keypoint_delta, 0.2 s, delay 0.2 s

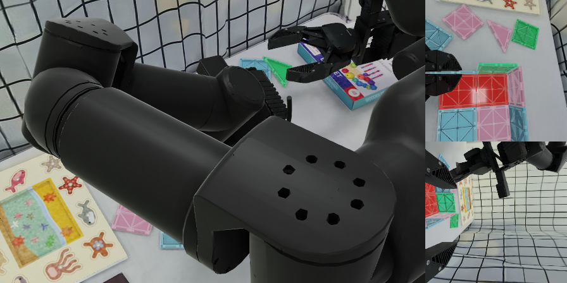R 120 689 782, -95 0 -32, -32 0 95, 87. L -15 804 606, -36 92 18, 82 22 53, 6. Camera 872, 0 77 64, 100 0 0

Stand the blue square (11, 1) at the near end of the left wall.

R500500500501500495498500504 L476497483528501517537510523
